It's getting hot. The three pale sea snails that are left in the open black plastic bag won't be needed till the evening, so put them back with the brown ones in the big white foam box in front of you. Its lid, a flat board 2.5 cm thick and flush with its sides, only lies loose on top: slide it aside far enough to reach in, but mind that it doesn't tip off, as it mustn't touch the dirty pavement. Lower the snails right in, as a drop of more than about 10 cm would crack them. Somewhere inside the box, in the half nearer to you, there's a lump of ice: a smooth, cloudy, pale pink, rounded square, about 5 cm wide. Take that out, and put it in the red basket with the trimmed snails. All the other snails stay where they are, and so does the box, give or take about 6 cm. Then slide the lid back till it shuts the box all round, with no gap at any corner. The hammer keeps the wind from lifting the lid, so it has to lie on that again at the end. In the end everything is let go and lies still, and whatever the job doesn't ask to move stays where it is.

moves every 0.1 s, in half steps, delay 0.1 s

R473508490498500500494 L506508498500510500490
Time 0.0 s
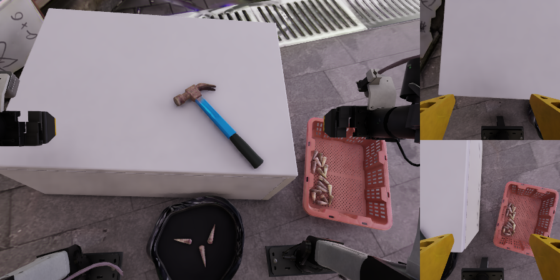C564 R589623322499588547600500503094 L410621312497587549600502504094

R445516481496500500494 L514516497500522500490
R425518474496502500500 L520522495500532500495
R426510470500508500495 L526522498502538500490
R430508470500512498495 L526520498502538498490
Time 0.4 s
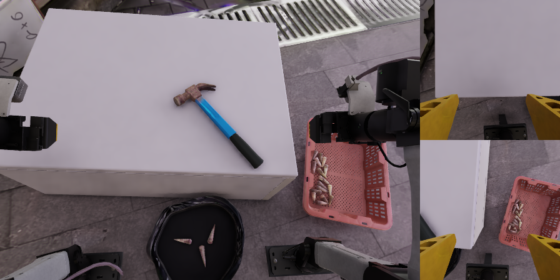C564 R579627320496590543600501508087 L412624311501588547600502495082

R434510472500514498500 L526520496502540498495
R434512472498514498494 L526520496504540498490
R434512470498516500494 L528520498504540498490
R436512472500516500500 L528518498504540498495
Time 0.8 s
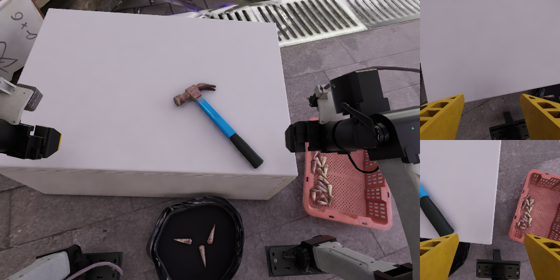C564 R565630315497592539600500509080 L415628310509589545597501477067

R435514474500516500494 L526518498504540498490
R433516474498516498494 L526520498504542498490
R433518476498516498500 L526520498504540498495
R431522480498516498494 L528520498506540496490
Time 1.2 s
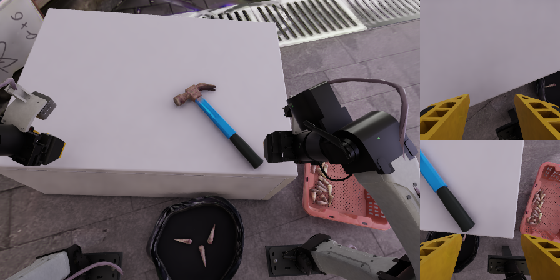C564 R552633309497593536600500508073 L418632309518589542591501459055

R431520480498516500495 L528520498506540496490
R431520480498516500500 L528520498504540496500
R429518480498514500494 L528518498504542496490
R425514482500514500494 L528520498504542496490
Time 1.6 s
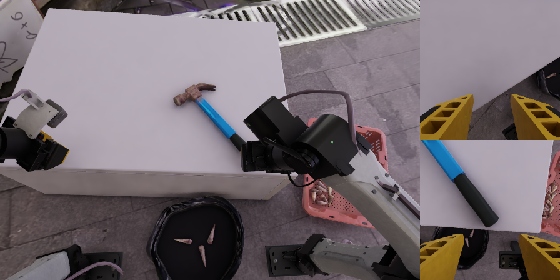C564 R539638305499595532600499506066 L421636308525589538583501444043

R423508483502512502500 L530526496502542496500
R419502485504512504495 L530528496500542496490
R419500485504512506495 L530528496500542494490
R417500485504510506500 L534528496498542494495
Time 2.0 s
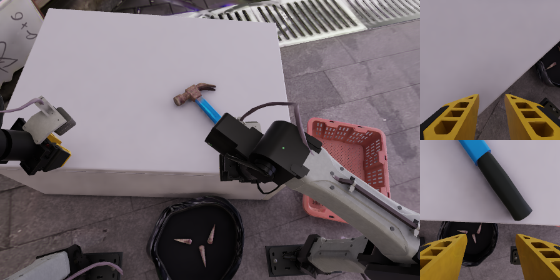C564 R526644300502596527600497504059 L424639308530589534572502430029

R417502483504510506494 L534530494498542494490
R415504481502510506494 L535530492498542494490
R415504481502508504500 L533528492498542494500
R415510481500508506494 L531528492498542494492
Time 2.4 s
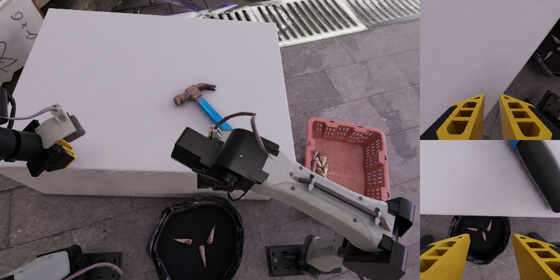C564 R513647296502597525600497502052 L427644307536590526557501418017

R417514481500508506494 L528530494500542494492
R423516481498506506500 L526528494500538494500
R441508487500506506500 L522520495500530494500
R456514491496504508500 L520528495500522492500
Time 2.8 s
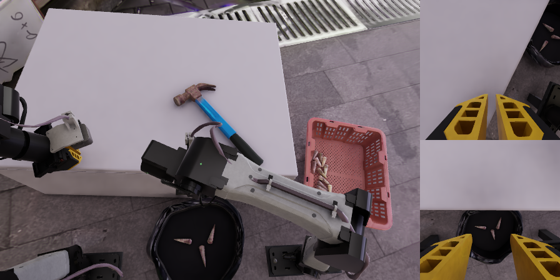C564 R502652293504597523600496501047 L429648306540590519542501409008

R468516496494504508500 L520536495500516492500
R472520498490502507500 L520538497498512492500
R478524501490502505500 L520530499500508494500
R482522501492502506500 L518524501500506494500
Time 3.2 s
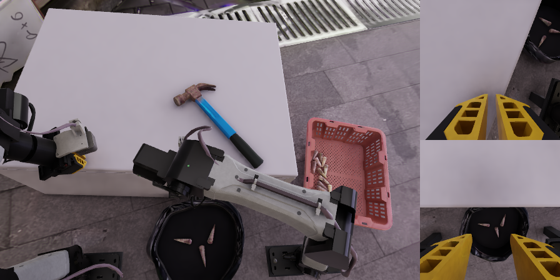C564 R498655292503598519600497500047 L430653305541590516536500407008

R486520501492502504500 L518520499500506492500
R492522504492502502500 L516520497500504492500
R492524506492502500500 L516524497498504494500
R492524506494500500500 L518530497496506492500
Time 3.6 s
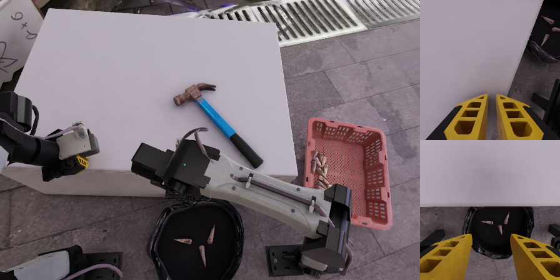C564 R496657291501599514600499499047 L431655306541590517535502406008

R494520506 L518532497494506492500
R496514506 L518532495492506492500
R498510506 L516532495490506491500
R496508508 L516530495488506493500
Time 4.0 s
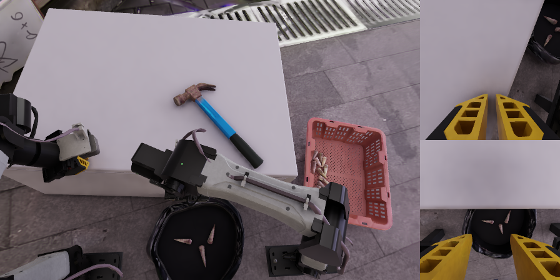C564 R495660290501599512600499499047 L431655306541589520535505407008

R498508508 L516530495488506493500
R498506508 L516530495490504493500
R500506506 L516528495490504493500
R500504504 L516530493488504493500
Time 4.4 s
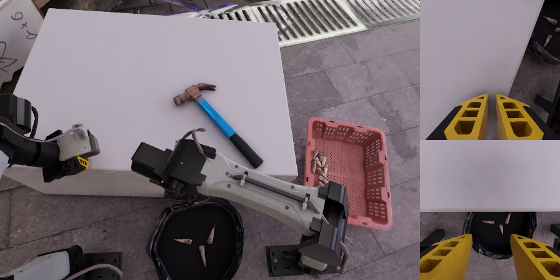C564 R495660291501599512600499499047 L431655306541589520535505406008

L514530493488506493500
L514530493488506493500
L514530495488506493500
L514530493488504493500
R501496524 L515506485490504493500
R501492548 L515482475490504493500
R498488572506504500500 L513486481490504493500
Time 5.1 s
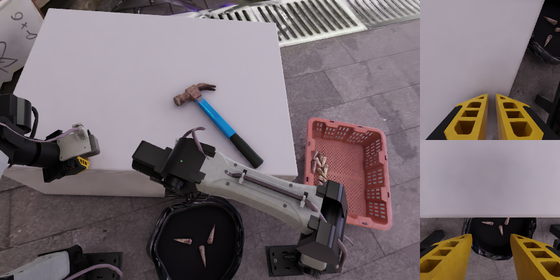C564 R496662293502599511600498499047 L431655305542589519535504406008

R493480584514504505500 L511488491494504496500
R493478558514502505500 L508488508502504496500
R497480578520504503500 L508492508502504496500
R498482602528506502500 L508496506502504496500
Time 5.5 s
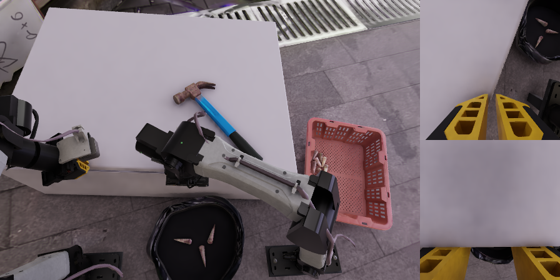C564 R495662299502600510600498499046 L432654303543589515535499406008

R500484600528508500500 L508496506502504496500
R505486617534508498500 L508508504
R509490625536508496500 L508520502
R512492603532508494500 L508520502
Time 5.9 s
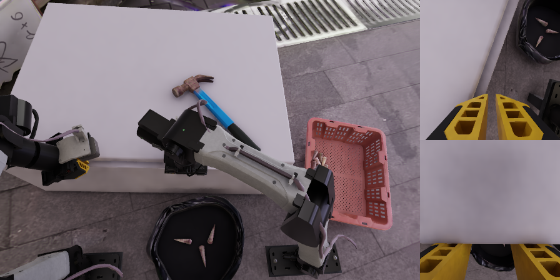C564 R494661309499599515600501499046 L432655303543589515535500406008

R514496607533508492500 L510532499
R516496611533506492500 L508540500
R514492595528508494500 L510534497
R518490599528508494500 L510528497
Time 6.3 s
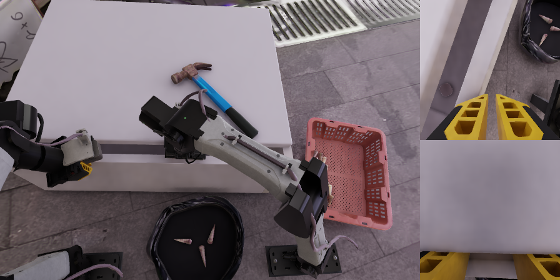C564 R493662319499597523600502499046 L432659303542589516535500406008

R514490599526506494500 L510526499
R507486581524504497500 L510520497
R511482587526506498500 L510512495
R511478587526506498500 L508510496
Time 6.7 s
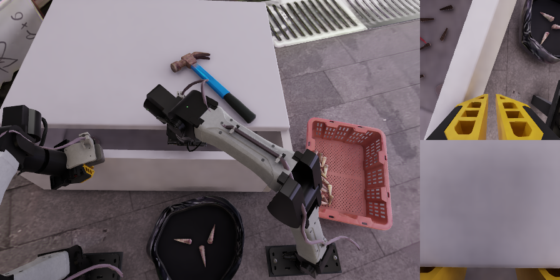C564 R494664331500595531600500499046 L432663303543589515535499406008

R509476587526506498500 L508508496
R511474583526506498500 L508506498
R512474575524506497500 L508504498
R510474567522506497500 L508502500
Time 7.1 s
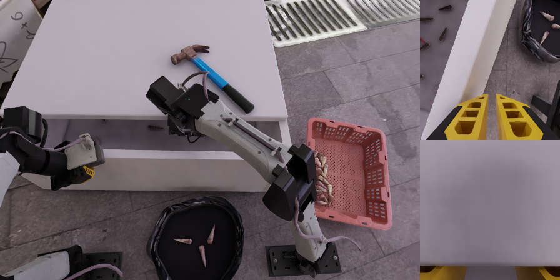C564 R494665340501593537600499499046 L432664302543589515534499406008

R510474561522506499500 L508502500
R511474555520506499500 L508502500
R511474547518508499500 L508502500
R509472545516508499500 L508496500
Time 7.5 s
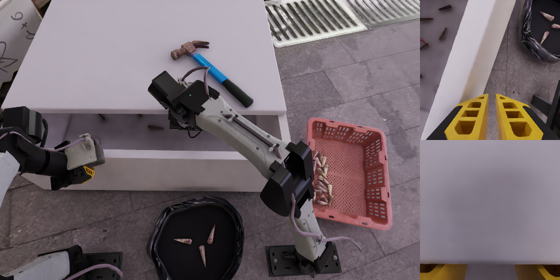C564 R494665345501591541600499500046 L432664302543589515534499406008

R509472545518506501500 L508490502
R511472547518506501500 L506484504
R512472541516506501500 L504482504
R512474533514508499500 L504482508
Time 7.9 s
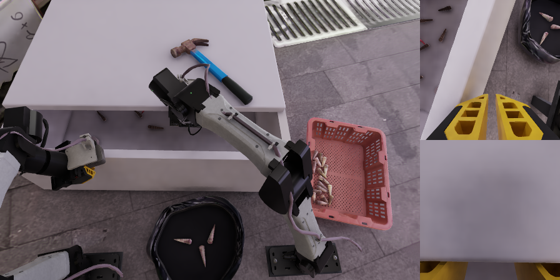C564 R494665348500590543600499501046 L432664302543589514534499406008

R510474529514508499500 L503482510
R510474529514508499500 L503482510
R510474529514508499500 L504482508
R510474529514508501500 L504482508
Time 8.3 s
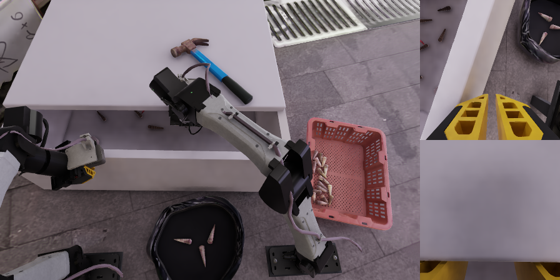C564 R494665349500590544600499501046 L432664302544589514534499406008

R511476525512508501500 L502488506
R507478518510506503500 L502494504
R501482512506504502500
R498488504
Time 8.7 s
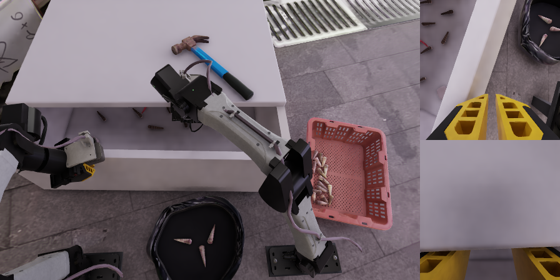C564 R496663352503588548600498499046 L433662303544588515533500406008

R496494498
R498502496
R498504494
R498504494
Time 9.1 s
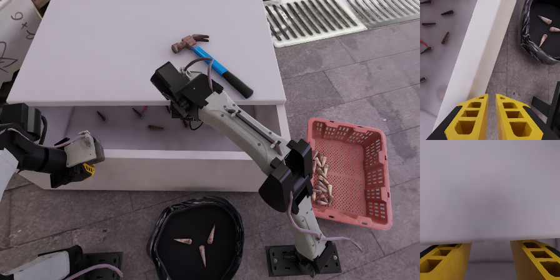C564 R495661353502587549600499497046 L433662303544588515533500406008

R498504494
R498504494
R498504494
R498504496
R498504496
R498504496
R496504496
R496504496
R496504496
R496504496
R496504496
R496504496
R501504480490492499500 L492472504498488502500
R506506462482484499500 L484442507498474502500
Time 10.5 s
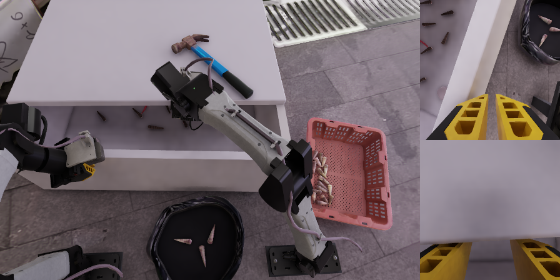C564 R496662352502588548600499497046 L433661303544588515533499406008

R506502460482482499500 L479438513500470502500
R511500449478478499500 L480452533498462504500
R516488439476476501500 L479462551494454504500
R516480433474474502500 L482482571492448504500
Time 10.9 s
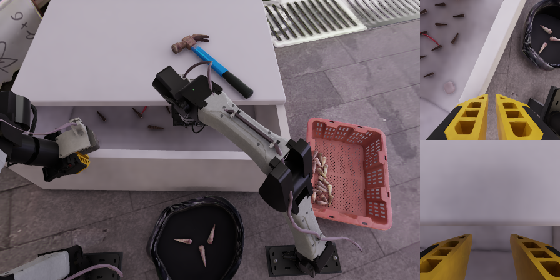C564 R497666346502593537600496505046 L432652307542588521544500410008

R514472433476474505500 L487502579488446501500
R511472445482478505500 L492512568490454501500
R513476443482476505500 L492516568490454501500
R514478437480476505500 L492520574492452504500
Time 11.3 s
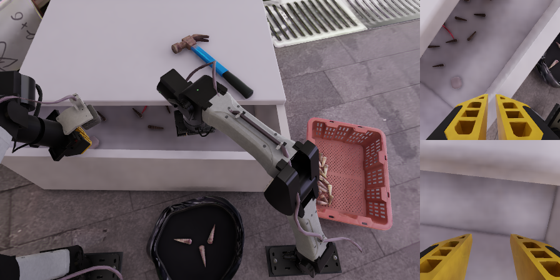C564 R499666338499597524599497516046 L431651319538589526562497421008

R513478443482478505500 L490518564492456504500
R511476445484478505500 L490526564490456503500
R511478443482478505500 L490526572492456504500
R513478445484480505500 L492528572494458504500
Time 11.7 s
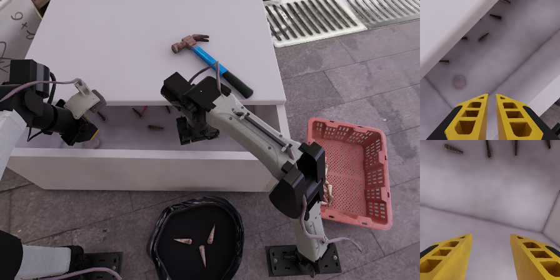C564 R501666330498599513597499526046 L431654330532590530575495434008

R511478449488484505500 L490524570494454504500
R511476449492486506500 L488516571494448504500
R508476460496490506500 L487510577496458504500
R506480468496492504500 L485510577498472504500
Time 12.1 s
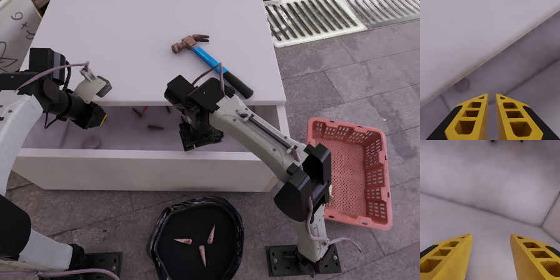C564 R502665326497600508595500530046 L432658341527591532584494447008

R502484474496492504500 L485510577500482504500
R502486474496492504500 L486510575500488504500
R502486474496492504500 L490512574500492504500
R502486474496492504500 L492514564500494504500
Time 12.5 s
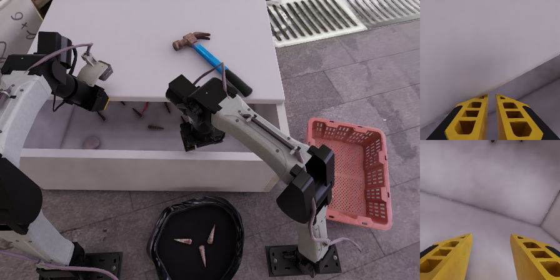C564 R503664326497600508595501530046 L431658354524591534589493455008

R502490474496492502500 L493516554500494504500
R499494476494492502500 L494516534500494504500
R497498476494492502500 L494516530498496504500
R495500478494494502500 L494514528498496504500
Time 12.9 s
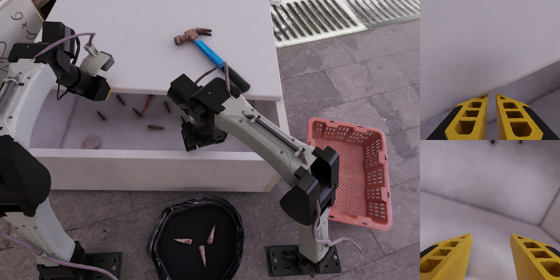C564 R503663325496600509595501531046 L431658361523591534590494456008

R495500480494494502500 L494514532
R495498482494494502500 L494516528
R495498482494494502500 L496516526
R495498482496494502500 L496516526
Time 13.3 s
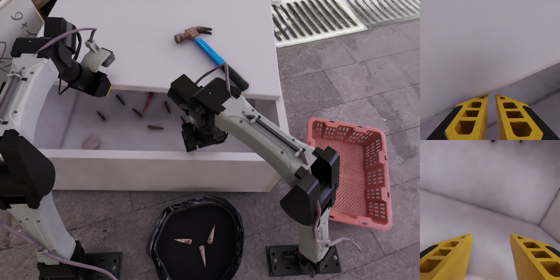C564 R504663325496600508595501531046 L431659365523591534590494456008

R495498482496494502500 L496516526
R495498484496494502500 L497516520
R495498484496496502500 L497516514
R495498484496496502500 L497514510
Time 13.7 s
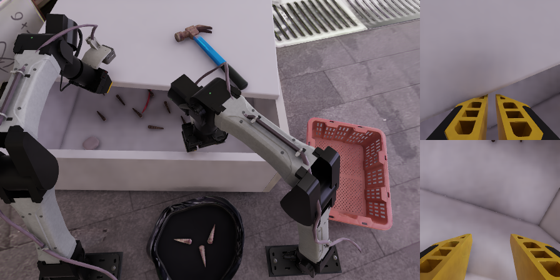C564 R504663325496600508595501532046 L431659368523591534590494456008

R495500484496496502500 L498514508
R495498484496496502500 L498514506
R495498484496496502500 L498514504
R495500484496494502500 L498512504
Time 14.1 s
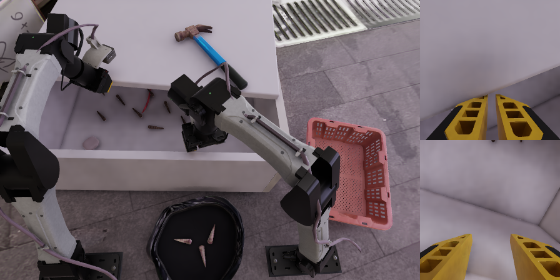C564 R504663325496600508595501532046 L430659368522591534590495457008

R495498484496496502500 L498512504
R495500484496496502500 L498510504
R495500482496496502500 L498510502
R495500482496494502500 L498508502
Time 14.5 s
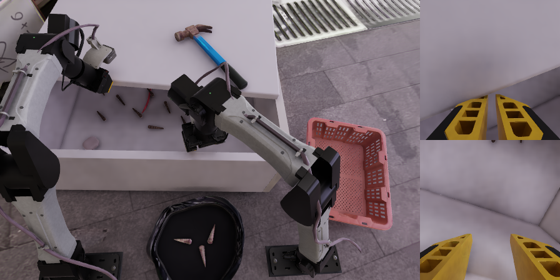C564 R504663325496600508595502532046 L430660368521592534590495458008

R495500482494496502500 L498508502
R495500482494496502500 L498506500
R495500482494496502500 L498506500
R495500482494496502500 L498504500
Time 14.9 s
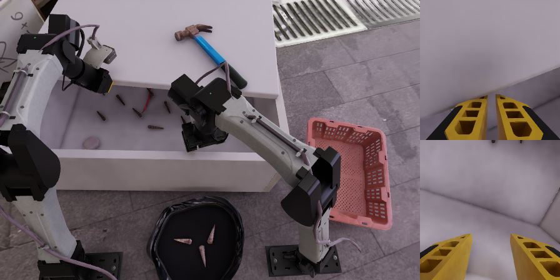C564 R504663325495600509595502532046 L430660369521592534590495458008

R495500482494494502500
R495500482494494502500
R495500482494496502500
R495500482494496502500
R494474498494496502500 L492498473500500500508
R493450514494494502500 L485498449500500500508
R487452523496494504500 L483492443500500500505
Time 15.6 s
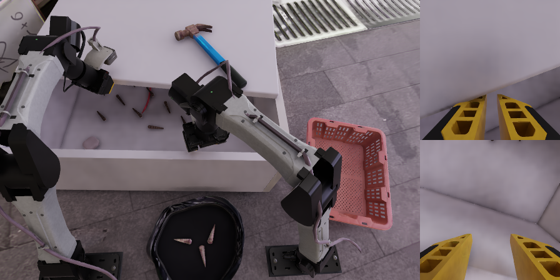C564 R505659323497600506595501532046 L430664368521592532590494458013

R477472511508490508500 L483464447506500500514
R485478479512486509500 L476448459514500501513
R495466454514482509500 L471456454512500501506
R492456457515484511500 L474462462510500501500
